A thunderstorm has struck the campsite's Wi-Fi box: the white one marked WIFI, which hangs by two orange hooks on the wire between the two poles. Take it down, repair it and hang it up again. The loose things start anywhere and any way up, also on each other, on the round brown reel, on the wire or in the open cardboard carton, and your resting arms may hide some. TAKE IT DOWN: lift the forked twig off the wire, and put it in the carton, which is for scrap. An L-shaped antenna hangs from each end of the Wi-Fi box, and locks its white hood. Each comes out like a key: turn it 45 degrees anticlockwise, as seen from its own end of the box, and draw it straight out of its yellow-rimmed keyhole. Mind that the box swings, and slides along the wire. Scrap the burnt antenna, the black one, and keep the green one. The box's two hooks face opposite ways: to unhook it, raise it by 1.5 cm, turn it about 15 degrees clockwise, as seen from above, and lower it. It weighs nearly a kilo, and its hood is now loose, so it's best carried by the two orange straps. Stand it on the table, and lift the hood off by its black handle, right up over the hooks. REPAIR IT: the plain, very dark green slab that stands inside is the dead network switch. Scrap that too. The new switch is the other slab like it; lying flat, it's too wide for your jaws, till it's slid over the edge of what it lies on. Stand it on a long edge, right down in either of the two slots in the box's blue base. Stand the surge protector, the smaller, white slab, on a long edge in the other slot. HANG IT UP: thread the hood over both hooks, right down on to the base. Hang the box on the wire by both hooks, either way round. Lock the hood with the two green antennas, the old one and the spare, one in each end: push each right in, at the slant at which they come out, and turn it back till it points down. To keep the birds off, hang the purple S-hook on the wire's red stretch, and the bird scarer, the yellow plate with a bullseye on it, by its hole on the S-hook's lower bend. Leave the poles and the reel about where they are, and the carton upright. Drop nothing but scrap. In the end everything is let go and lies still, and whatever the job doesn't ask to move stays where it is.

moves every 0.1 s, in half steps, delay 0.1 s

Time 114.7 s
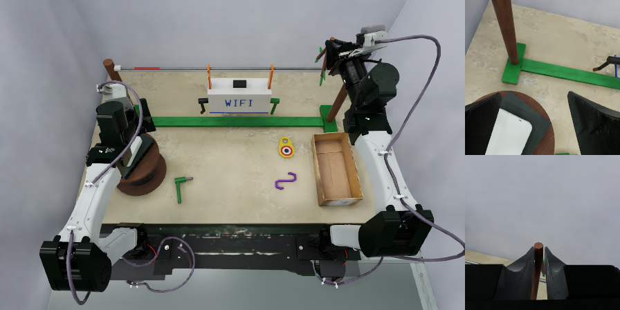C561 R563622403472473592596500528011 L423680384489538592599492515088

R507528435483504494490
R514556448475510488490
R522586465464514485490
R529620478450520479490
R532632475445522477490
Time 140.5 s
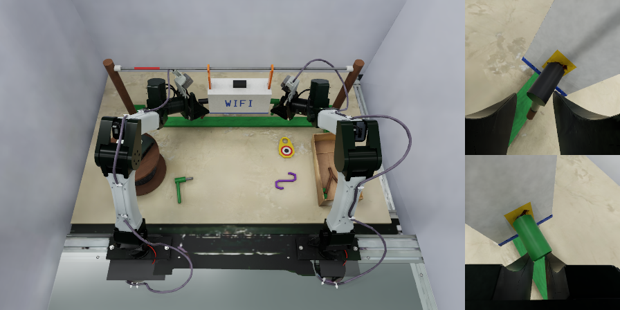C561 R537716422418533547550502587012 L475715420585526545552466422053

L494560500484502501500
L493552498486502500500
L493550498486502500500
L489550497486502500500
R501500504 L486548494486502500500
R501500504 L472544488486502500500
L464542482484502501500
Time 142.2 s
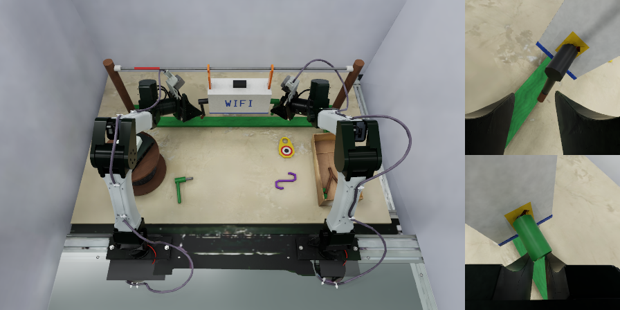C561 R537716422418533547550501586012 L467716419585527546553465423054

L486530477487504501500
L489530480489504500500
L489530480489504500500
L489528483489504500500
L489528483489504500500
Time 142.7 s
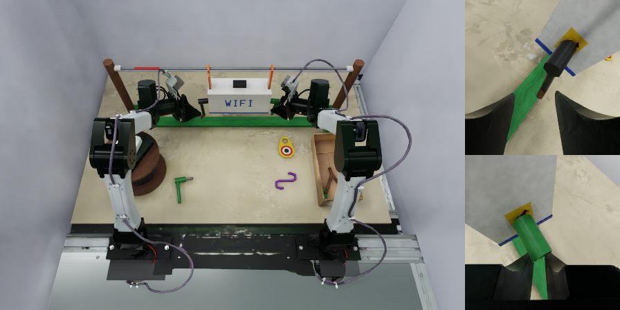C561 R538716422418533547550501586012 L467716418585528545553464423054

L489528483489504500500
L489528483489504500500
L489528483489504500500
L490526484489504500500
L493524487492502500500
L499520490494502500500
L502518493
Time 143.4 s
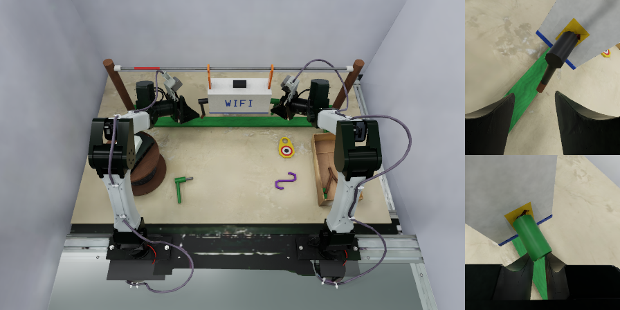C561 R538716422418533547550501586012 L465717416585529543552462423054

L500516494
L502516496
L502516496
L502516496
L502516496
L502516496
L502514496
L500514497
L501512499
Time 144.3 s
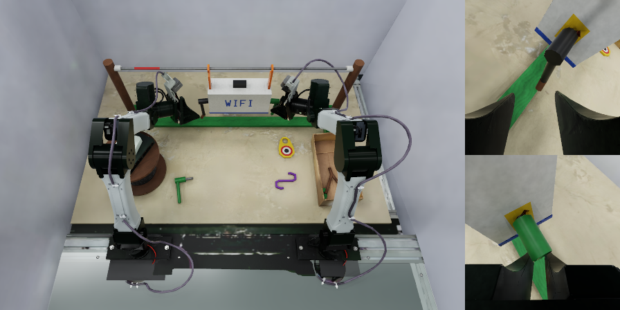C561 R538716422418533547550501586012 L465718416586529543551462423054

L501510499
L501510499
L504512502
L507512502
L517516506497498500500
L524518510497496500500
L531522515497494500500
L534526518494492500500
L532530519493492501500
L526530519493490501500
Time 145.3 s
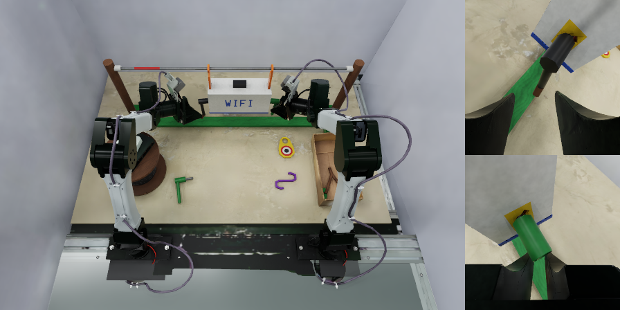C561 R538716422418533547550501586012 L469718416586528543551462423054

L521524522496490501500
L521520525496490501500
L519518523497490500500
L519518523497492500500
L518514524499492501500
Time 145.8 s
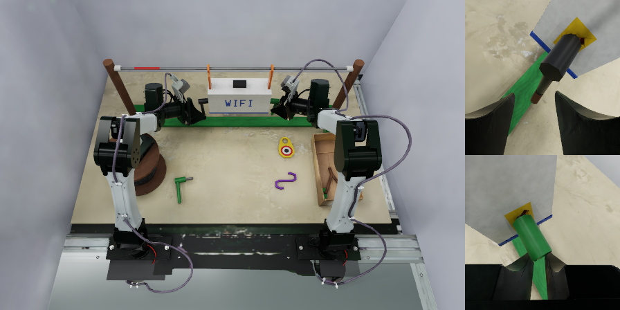C561 R538716422418533547550501586012 L472721417585529543552461424054

L514510523499492501500
L511508523499492501500
L508504523500492500500
L507504521501492501500
L507504521501494501500
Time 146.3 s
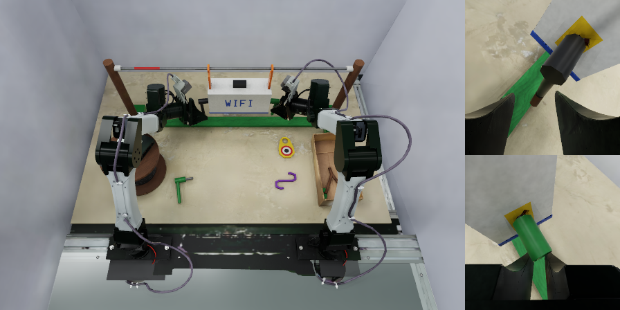C561 R538716422418533547550501586012 L472722417585530544553460425054

L507504521501494501500
L508504520
L508504520
L508504520
L508504520
L508504520
L508504520
L507504519
L505502514
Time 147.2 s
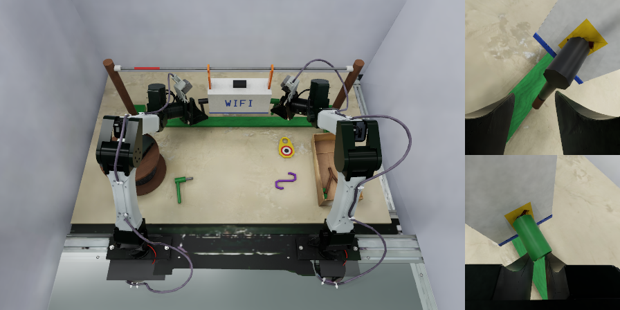C561 R538716422418533547550501586012 L473722419584531545554461426054

L501498510
L500496506
L500496506
L498496504
L500496503
L500496503
L500496503
L500498503
L500498503
L500498503
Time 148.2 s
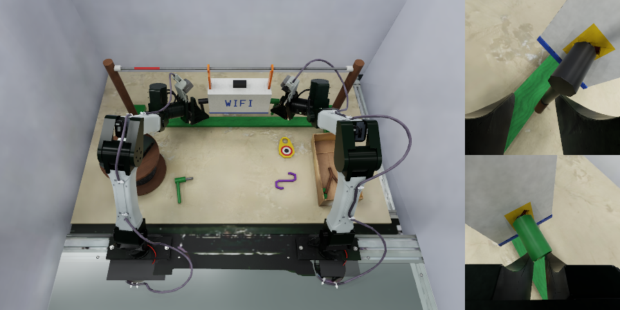C561 R538716422418533547550501586012 L473723419583531546555461426054

hold
L500496500500500500495
L502496496500500500495
L503492489500500500483
L505488482500500500487
L506488480500500500491
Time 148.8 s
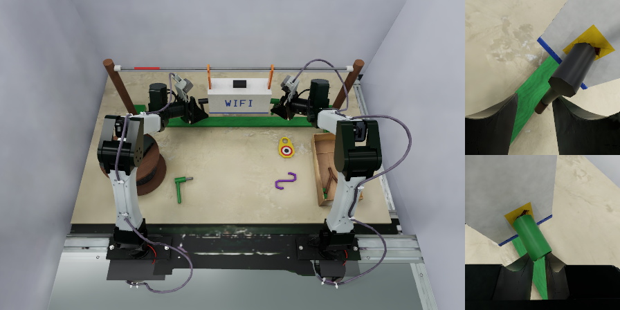C561 R538716422418533547550501586012 L474723419583531546555461426037

L505486476500500500486
L503480475501500499487
L502472473501500499491
L501466477
L503464480506500500495
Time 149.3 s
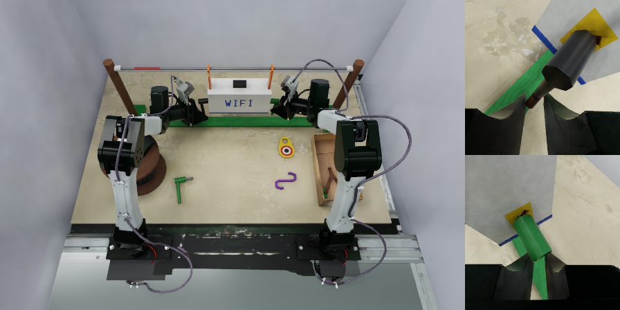C561 R538716422418533547550501586012 L474724417583532545555459427024

L503466480506500500495
L503474480504500499477
L500476483504500499479
L500476486504500499481
L500476486503500500481
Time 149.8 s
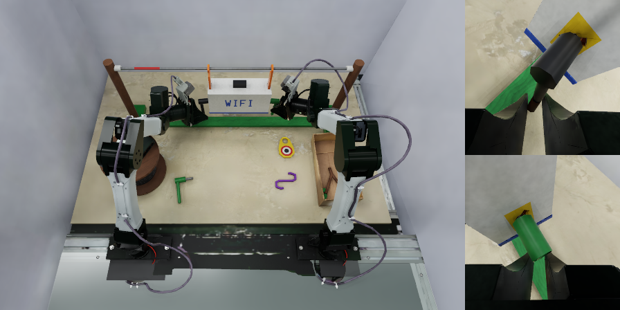C561 R538716422418533547550501586012 L475723416583531546556460427019

L500476486501500499481
L500476486
L500476486
L500476486
L500476486
L500476489
L500478494
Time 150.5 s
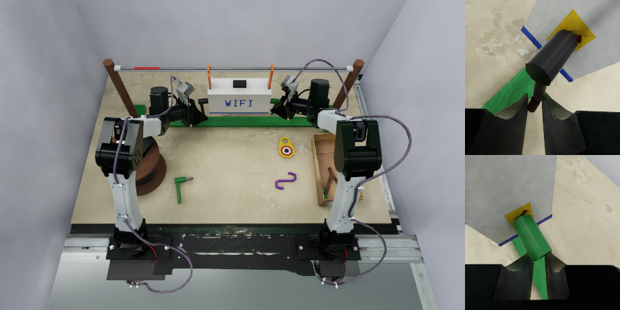C561 R538716422418533547550501586012 L475722414583532546556460428018

L500482500
L500484503
L500484503
L501484504
L501484504
L500484503
L501482504
L501484504
L501484504
L501484504
L500484503
L500484503
L501484504
L501484504
L501484504
L501484504
L501484504
L501484504
L501484504
L500486506
L500486506506502500490
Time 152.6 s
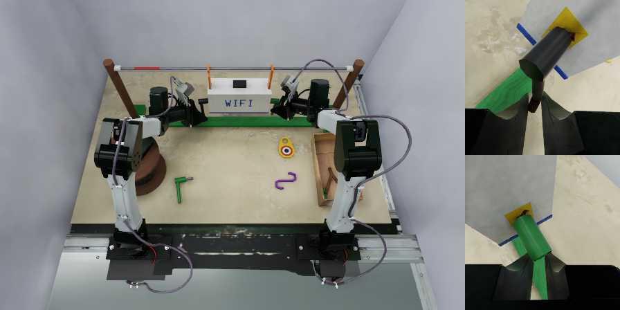C561 R538716422418533548551501586012 L475722413583532546556459428018

L500486506506500500490
L500486506507500499490
L500486506507502499490
L501486507507500499490
L501488510507500499490
L498490513507500499490
L497494520507502499514
L495498530507502499510
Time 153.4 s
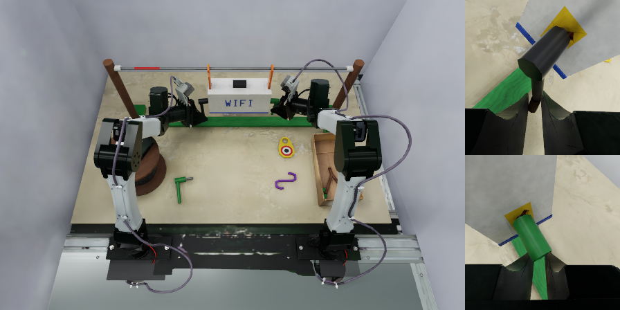C561 R538716422418533548551501586012 L475721413583532546556458428018

L493502537507502499529
L494518534503502500519
L491540522496502501521
L491558514489502503508
L493558510487502501506
